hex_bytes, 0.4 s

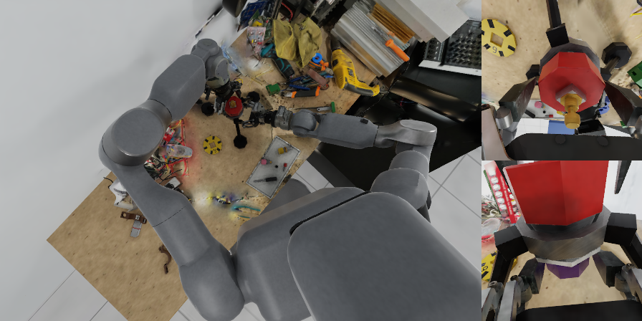R -26 1029 327, -90 35 25, 28 2 96, 62. L -29 953 326, 21 97 -14, 58 -1 81, 87. Camera 1094, 0 99 12, 100 0 0

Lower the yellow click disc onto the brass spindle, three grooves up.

7F47F67D68038048004C77F48017CA800800800012
